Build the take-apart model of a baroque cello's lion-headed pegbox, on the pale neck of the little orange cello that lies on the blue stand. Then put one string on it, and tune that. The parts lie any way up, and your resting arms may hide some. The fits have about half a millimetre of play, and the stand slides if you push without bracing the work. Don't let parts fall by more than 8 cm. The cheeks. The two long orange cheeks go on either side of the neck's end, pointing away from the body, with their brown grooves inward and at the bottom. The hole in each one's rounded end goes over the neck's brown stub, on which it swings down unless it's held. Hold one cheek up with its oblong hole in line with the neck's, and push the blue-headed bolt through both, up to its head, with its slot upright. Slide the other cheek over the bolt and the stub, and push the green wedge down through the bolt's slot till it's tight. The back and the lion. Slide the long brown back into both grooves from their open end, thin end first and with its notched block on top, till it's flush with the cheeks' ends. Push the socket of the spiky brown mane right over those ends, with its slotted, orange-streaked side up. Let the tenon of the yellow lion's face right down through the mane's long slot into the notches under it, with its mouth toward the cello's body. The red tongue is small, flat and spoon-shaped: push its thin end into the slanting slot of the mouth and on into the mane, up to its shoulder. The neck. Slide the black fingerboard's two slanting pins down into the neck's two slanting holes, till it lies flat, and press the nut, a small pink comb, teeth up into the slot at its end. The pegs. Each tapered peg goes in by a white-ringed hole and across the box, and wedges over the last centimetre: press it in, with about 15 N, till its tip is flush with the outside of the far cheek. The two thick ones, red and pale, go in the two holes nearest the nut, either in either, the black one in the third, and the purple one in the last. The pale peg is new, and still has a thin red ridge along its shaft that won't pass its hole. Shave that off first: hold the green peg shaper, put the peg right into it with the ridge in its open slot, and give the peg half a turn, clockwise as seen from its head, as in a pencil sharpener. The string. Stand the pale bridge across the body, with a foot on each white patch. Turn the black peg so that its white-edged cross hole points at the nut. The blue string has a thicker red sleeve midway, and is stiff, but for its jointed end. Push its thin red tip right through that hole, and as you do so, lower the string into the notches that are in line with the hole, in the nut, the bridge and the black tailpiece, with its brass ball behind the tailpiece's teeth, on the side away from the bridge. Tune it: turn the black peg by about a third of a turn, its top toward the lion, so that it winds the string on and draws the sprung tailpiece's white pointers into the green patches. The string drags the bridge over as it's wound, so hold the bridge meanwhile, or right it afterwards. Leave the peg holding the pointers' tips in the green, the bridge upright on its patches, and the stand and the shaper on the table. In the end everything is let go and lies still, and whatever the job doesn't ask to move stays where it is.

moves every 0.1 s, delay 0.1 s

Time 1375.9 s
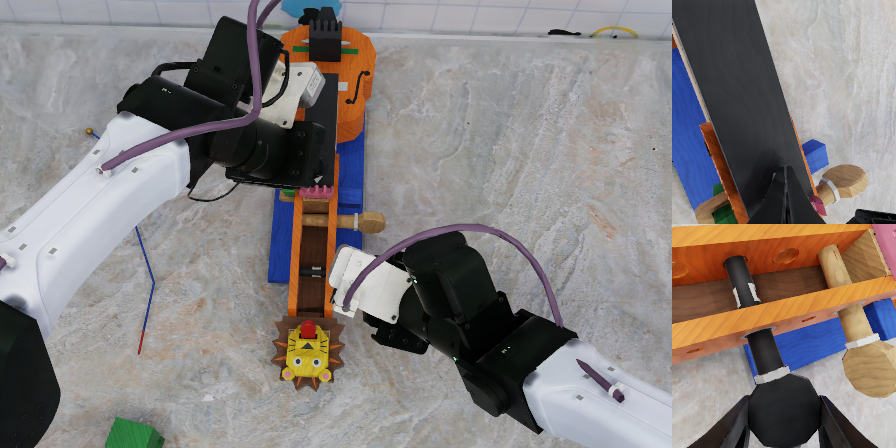C562 R512687332455566560536451580035 L499675360554579527582455465000

R504500500 L440609426457496536500
R504500500 L440610426457496536500
R504500500 L440610426457496536500
R504500500 L440609426457496536500
R504500500 L440609426457496536500
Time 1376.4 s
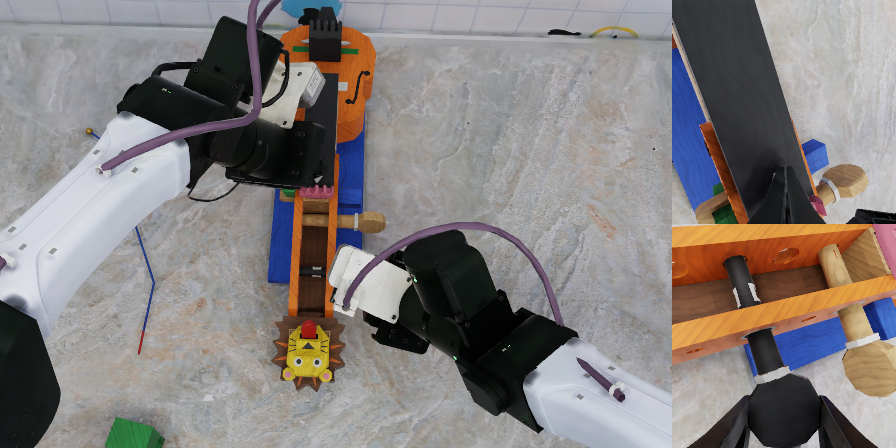C562 R512687332455566560535452580035 L499675360554579527582455465000

R503500500 L440610426457496536500
R503501500 L440609426457496536500
R503500500 L440610426457496536500
R503500500 L462579454472497523500
R503501500 L483549482487498511500
R503500500 L492524493495499505500
R503500500 L501499503503500499500
R500501499 L496491498501500500500
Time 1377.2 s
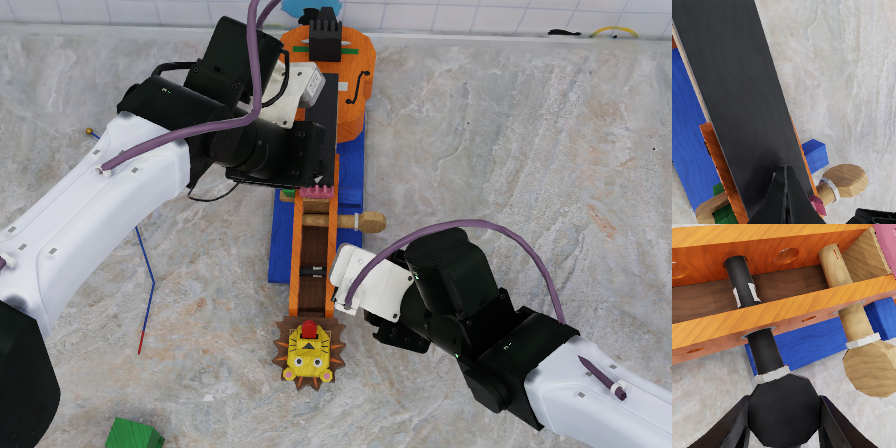C562 R513687332454566559535452581035 L499675360555579527582455465000

R497502498500500500490 L492482494500500501500
R497502498500500500514 L491475494
R498502498500500500509 L491469496
R498502498500500500508 L491475498502500500500
